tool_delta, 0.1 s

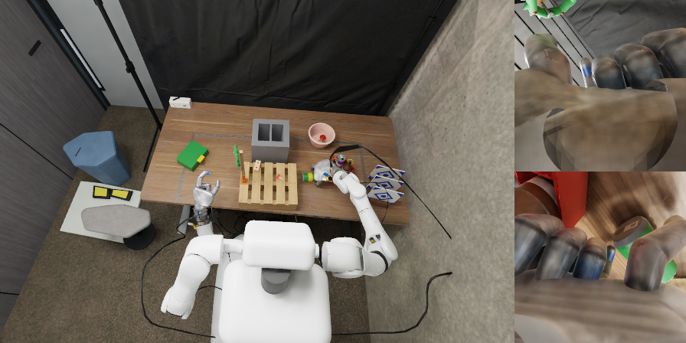R 341 1354 706, 1 100 -1, 6 -1 -100, 76, tips -56 -127 219, -61 -221 220, -19 -163 136, 2 -167 131, 22 -172 125. L -187 1079 553, 71 -32 63, -70 -16 70, 41, tips -44 137 216, -46 199 218, -11 152 137, 10 155 132, 31 158 127. Camera 1379, 0 88 48, 100 -1 0

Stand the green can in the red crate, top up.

R498500500500500500499t500499500 L500500500500500500503t500500500i500500500
